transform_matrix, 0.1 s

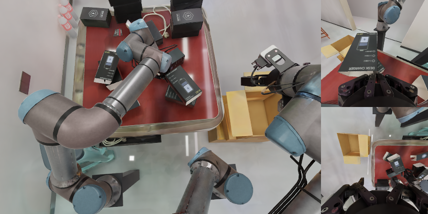R 378 -358 453, 47 1 -88, -1 100 1, 88. L 542 -60 155, -49 -36 -80, -53 85 -6, 3. Camera 145 -33 1008, 28 2 -96, -8 -100 -4
right matrix: -0.883 -0.005 0.468 0.378 0.002 1.000 0.015 -0.358 -0.468 0.014 -0.883 0.453; gripper: 0.088
left matrix: -0.696 -0.528 -0.487 0.542 -0.391 0.847 -0.361 -0.060 0.603 -0.061 -0.796 0.155; gripper: 0.003

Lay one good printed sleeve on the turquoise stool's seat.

left matrix: -0.696 -0.528 -0.486 0.540 -0.390 0.847 -0.361 -0.048 0.602 -0.062 -0.796 0.156; gripper: 0.000
